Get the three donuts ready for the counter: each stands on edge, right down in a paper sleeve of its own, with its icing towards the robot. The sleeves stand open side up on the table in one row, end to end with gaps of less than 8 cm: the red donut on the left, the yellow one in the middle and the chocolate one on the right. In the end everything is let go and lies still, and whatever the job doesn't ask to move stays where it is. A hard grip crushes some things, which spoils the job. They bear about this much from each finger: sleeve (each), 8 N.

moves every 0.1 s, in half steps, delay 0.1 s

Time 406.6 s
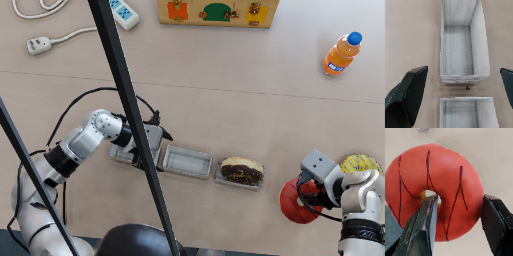C573 R566712277465593512570518569039e564657232 L487714296573565480476497403072e425684270

R473450573534510514490 L483456504489484497500
R474456562530508513490 L488460503489486497500
R468458562533508515490 L495460503489484497500
R465456566537510516490 L501462504487480497500
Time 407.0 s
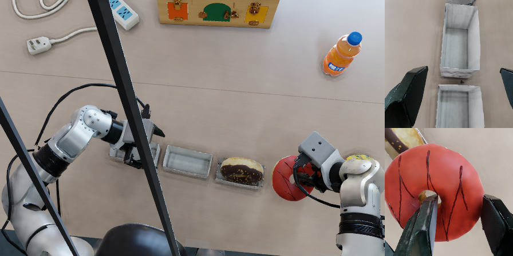C573 R561706288460587530573511568039e564658234 L485708297575563481483491402072e423682270

R470464553530506513490 L501470504489484497500
R462464553528504514490 L501472506489484499500
R454464557532506513490 L504472509489484499500
R455464552530506513490 L504474507489484499500
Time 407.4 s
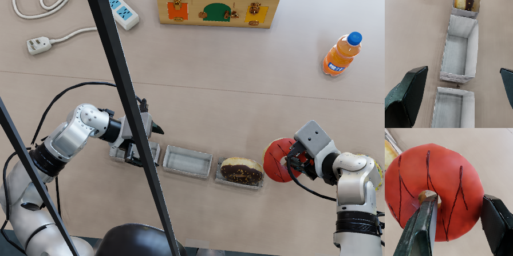C573 R555703298456577546576505565039e564659234 L486703298577562485492485401072e423680271

R447466550530506513490 L505474511489484497495
R439466552532506513490 L509470512489484497495
R429464553532504513490 L512466516489484497500
R423464548534504512490 L511468520487484499500
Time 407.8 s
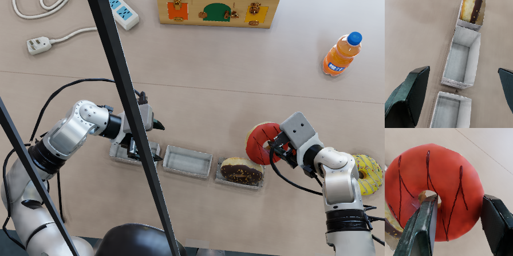C573 R545701306453566559578500562039e563662235 L488699299579561488500481402068e424678273

R421468540534504512490 L512466524487484499500
R420470534534504514490 L513468526485482498500
R417468529534504514490 L513472528485484498500
R415468523534504514490 L512472532485484500500
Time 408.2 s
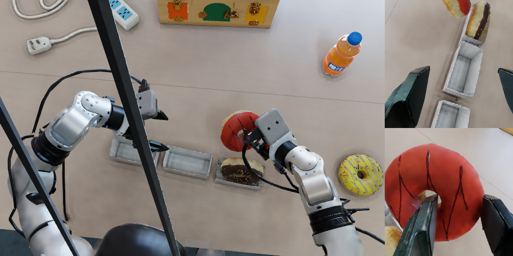C573 R533701311452554569580496559039e563666236 L490693303580560491507476403068e427676276

R422470517532504513490 L510474531487484499500
R444470514525502508490 L505486521488488501500
R457472509522502507490 L503490520490490500500
R462476505522502505490 L503488520492492500500
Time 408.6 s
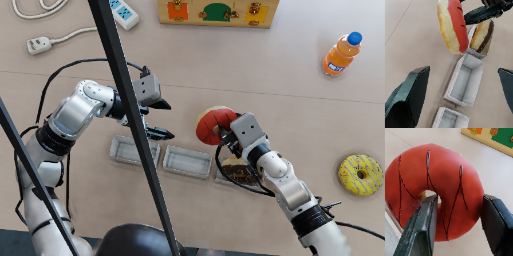C573 R520700313451540577583493556039e561672238 L493688308581559494514470406068e432673279

R461478501520502505490 L502490518494492500500
R466476502519500503490 L500492516494492501500
R472480503515500502490 L499494513496494501500
R476480502513500501490 L501494512496494501500
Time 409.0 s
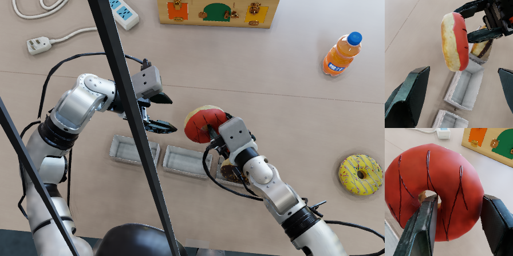C573 R514700313452533581584491553038e560675238 L493686311581558495518467407068e434671281

R480482501513500501490 L500496510496494501500
R480482501511498503490 L500494510496496501500
R480482501511498503490 L499494511496496501500
R482482500511498501490 L500496508
